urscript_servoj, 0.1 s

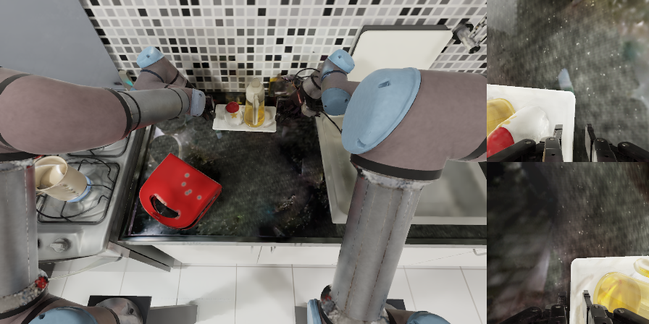R joints 85 -48 89 -129 -60 -3, 693 -131 184, 2 50 -87, 3 87 50, 20. L joints 75 -43 85 -138 -119 -14, 706 143 179, -2 -50 -87, 3 86 -50, 28. Camera 74 -4 948, 48 1 -87, 1 -100 -1
servoj([1.4770, -0.8292, 1.5547, -2.2535, -1.0487, -0.0591]) # right
rq_move(197) # right
servoj([1.3089, -0.7556, 1.4801, -2.4161, -2.0780, -0.2430]) # left
rq_move(175) # left

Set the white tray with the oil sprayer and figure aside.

servoj([1.4857, -0.8106, 1.5536, -2.2732, -1.0482, -0.0510]) # right
servoj([1.2976, -0.7455, 1.4847, -2.4366, -2.0765, -0.2557]) # left
rq_move(196) # left
